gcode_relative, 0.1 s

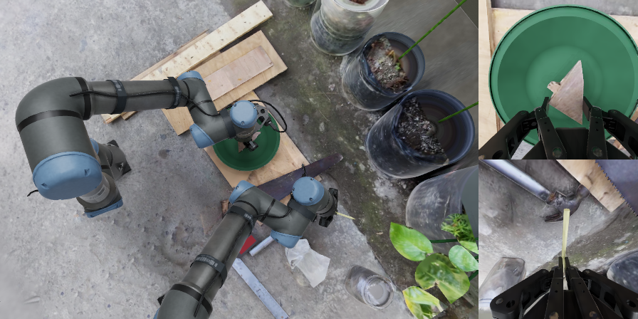R 617 -287 119, 31 -39 -87, 77 64 -1, 5. L 488 100 67, -1 1 -100, 15 -99 -1, 59. Camera 339 -129 1202, 9 15 -99, 86 -52 0

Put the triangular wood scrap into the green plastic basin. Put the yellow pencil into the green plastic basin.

T1 G91 G1 X-0.6 Y1.0 Z1.6 A0.0 B0.1 C1.4 S0.0
T2 G91 G1 X0.2 Y0.1 Z-8.5 A0.0 B0.0 C0.0 S19.0
